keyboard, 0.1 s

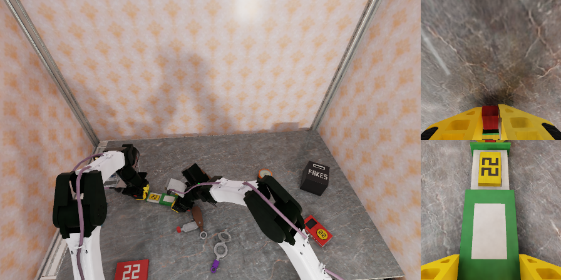R -147 782 413, -69 71 12, 18 1 98, 44. L -285 782 439, 21 98 -6, 19 2 98, 12. Camera 800, -1 72 69, 100 1 0

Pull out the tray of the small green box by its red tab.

R> x11 L> d1 r1 s1 l1 x9
